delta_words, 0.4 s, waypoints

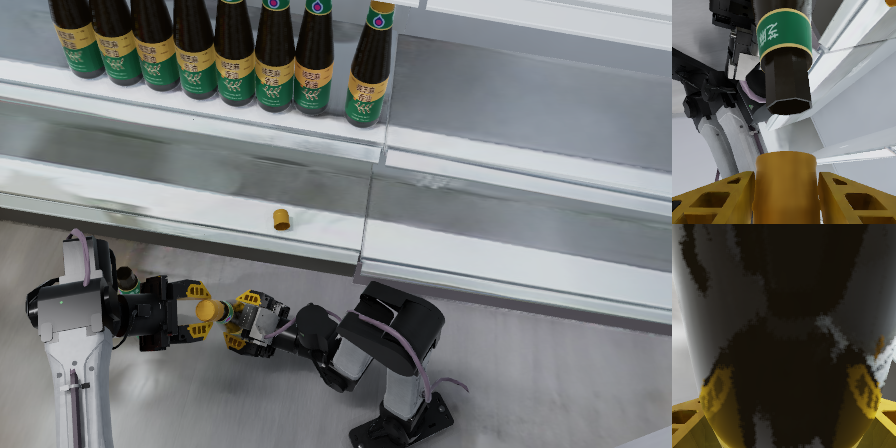R -96 1000 422, -92 17 35, 28 -36 89, 62. L -126 790 342, 73 59 34, -12 -38 92, 32. Camera 1108, 8 84 54, 100 -10 0

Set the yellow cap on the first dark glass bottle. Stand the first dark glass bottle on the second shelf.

R right 0 tipaway 0 close 41 L left 5 down 4 away 1 tipnear 1 close 32
